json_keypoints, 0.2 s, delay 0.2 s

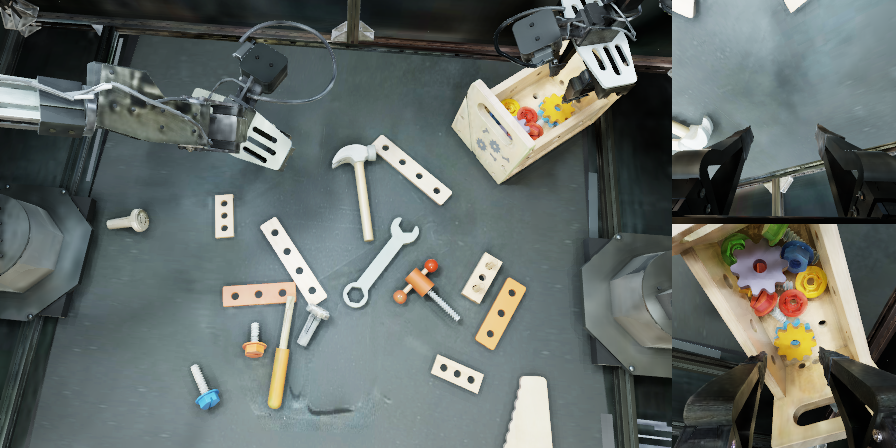R 295 -315 116, -5 3 -100, 96 27 -4, 40. L 197 123 68, 42 -15 -90, 43 90 5, 60. Camera -122 -21 711, 29 3 -96, 9 -100 0
{"right": {"points": [300.6, -318.2, 235.7, 266.1, -322.8, 117.0, 323.8, -306.7, 114.8]}, "left": {"points": [147.0, 141.4, 175.6, 214.5, 159.4, 70.1, 179.8, 87.2, 66.0]}}

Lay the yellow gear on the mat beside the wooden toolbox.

{"right": {"points": [309.2, -322.2, 226.7, 274.9, -327.2, 108.1, 331.8, -309.9, 105.8]}, "left": {"points": [147.0, 141.4, 175.8, 214.6, 159.3, 70.4, 179.8, 87.2, 66.3]}}
